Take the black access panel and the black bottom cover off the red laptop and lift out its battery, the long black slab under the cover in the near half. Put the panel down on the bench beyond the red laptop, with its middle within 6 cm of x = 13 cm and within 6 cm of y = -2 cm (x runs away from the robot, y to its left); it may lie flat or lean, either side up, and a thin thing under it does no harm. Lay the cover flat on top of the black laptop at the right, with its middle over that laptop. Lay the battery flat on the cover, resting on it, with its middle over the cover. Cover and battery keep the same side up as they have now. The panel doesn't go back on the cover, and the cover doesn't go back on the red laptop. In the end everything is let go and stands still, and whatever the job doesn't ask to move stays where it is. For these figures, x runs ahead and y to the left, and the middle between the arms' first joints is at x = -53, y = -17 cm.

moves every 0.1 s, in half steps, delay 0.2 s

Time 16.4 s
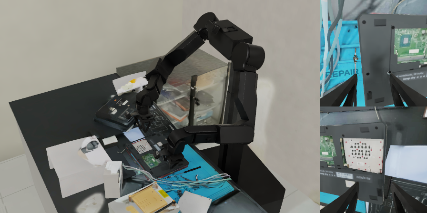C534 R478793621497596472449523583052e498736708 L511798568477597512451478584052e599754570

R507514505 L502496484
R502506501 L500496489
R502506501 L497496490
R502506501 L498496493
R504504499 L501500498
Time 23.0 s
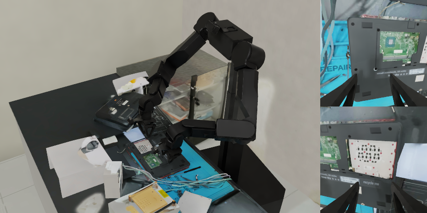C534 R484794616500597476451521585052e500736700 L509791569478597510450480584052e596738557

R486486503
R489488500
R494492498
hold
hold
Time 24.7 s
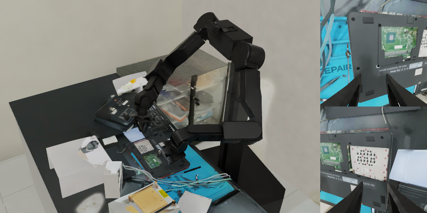C534 R479792620502593463453533582035e500738709 L512792568471593524457465583036e603738556

R505524521491504490500 L517518470512494502500
R507526515496502492500 L511516476
R512528509498502493500 L504518489
R512532509500502494500 L502520494504498501500
R513536511500502494500 L501522496
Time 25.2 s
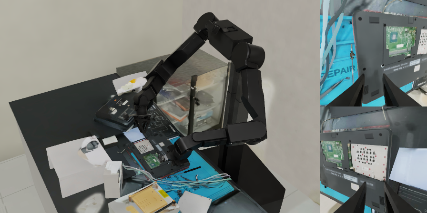C534 R479793621506589454455543578028e501742714 L515795564467589530458457580029e607737556

R510540512500504494500 L501522496
R507538515503504492500 L499516497504498499500
R507534515505504493500 L498510499
R506526513504504495500 L497508501
R507524511502504494500 L497506503
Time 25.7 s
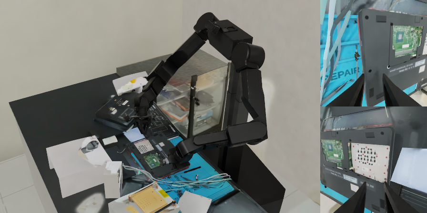C534 R480795621507588453455545577028e502743714 L516798562467589531458457580029e608737556

R509524512502502494500 L497504503
R508524514504502495500 L496504505
R507522511504502495500 L495504507
R502512507 L495504509
R501506503 L498502506
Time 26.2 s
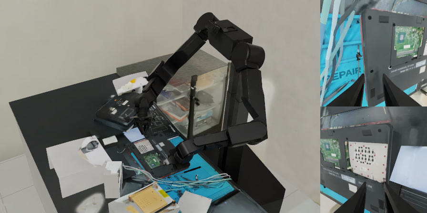C534 R481797622508588454456545578028e503744715 L516798562467589531457456579029e607737556

L499500502
hold
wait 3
R501510504 L500510500
R502518507 L500516500
R501522509 L502520501
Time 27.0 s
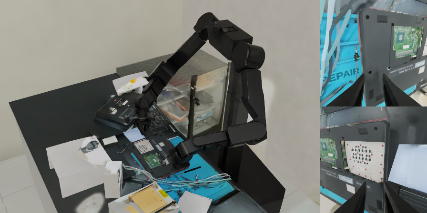C534 R481798622509588454456545578028e503744715 L515798562466589532458456579029e607738556

R497520508 L501522503
R495516502 L502520501
R496514501 L501520503
R500516500 L502520501
R503514497 L503522503
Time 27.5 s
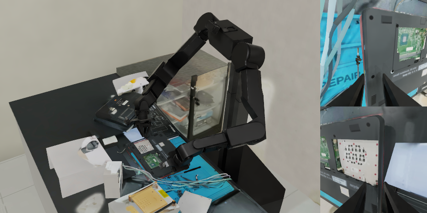C534 R480803624509588454457545578028e504746715 L515802562465588532458455578029e606739557

R504508495 L503518503
R503502492 L505512504
R501496492 L503508503
R503496492 L503506503
R503496491 L503506503
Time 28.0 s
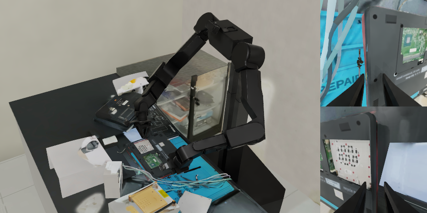C534 R480805625509589455457544579028e505746715 L515804562465588533457454578029e606740558

R503496491 L503506503
R503496491 L501504503
R503496492
R503496492
R502496494
hold
